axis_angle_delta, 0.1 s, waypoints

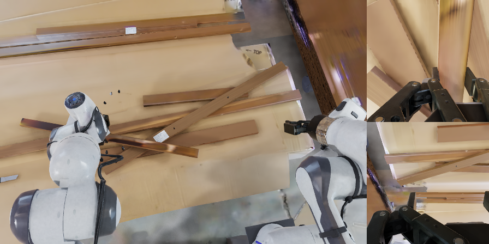R 354 -400 407, 50 -2 -87, 2 100 -1, 88. L 537 278 63, -6 -4 -100, 93 -37 -4, 36. Camera 97 19 1260, 35 -6 -93, -18 -98 0

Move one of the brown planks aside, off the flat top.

left position: 0.4 2.6 4.1; rotation: -0.09 0.22 0.97 1.6; gripper: 0.0
